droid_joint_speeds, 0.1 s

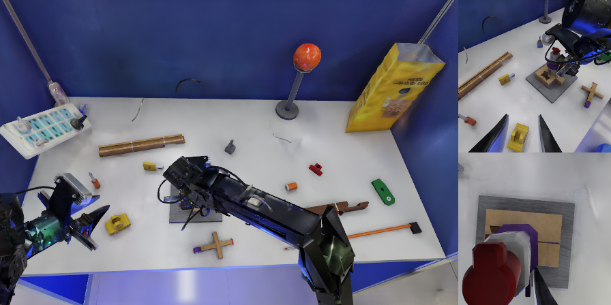R joints 49 117 93 -47 16 39, 353 11 78, 39 5 -92, 10 -100 -1, 20. L joints 6 49 43 -31 42 28, 274 215 224, 65 -59 -47, -67 -74 0, 27. Camera -2 9 853, 54 -10 -84, -6 -99 8

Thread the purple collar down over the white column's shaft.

[-0.17, -0.25, -0.32, 0.35, -0.35, -1.00, 0.87, -0.58, 0.47, -0.03, 0.06, -0.96, -1.13, 0.54]
